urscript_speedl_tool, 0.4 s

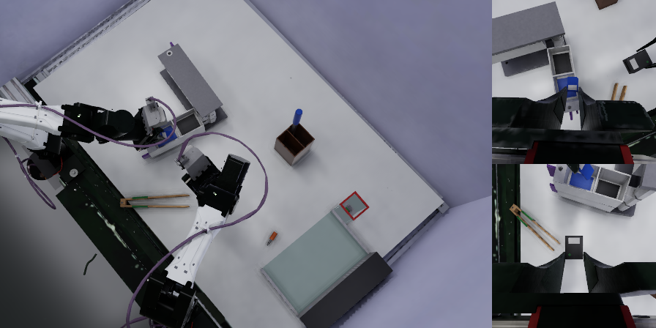R -123 1230 250, -51 69 51, 71 0 71, 36. L -238 1225 378, 77 60 21, 30 -5 -95, 23. Camera 1356, 0 97 23, 100 0 0

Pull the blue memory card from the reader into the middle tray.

speedl(in_tool([0.000, 0.000, 0.000, 0.00, 0.00, 0.00]), a=5) # right
rq_move(187) # right
speedl(in_tool([-0.019, -0.016, 0.011, 0.21, -0.07, -0.09]), a=5) # left
rq_move(221) # left
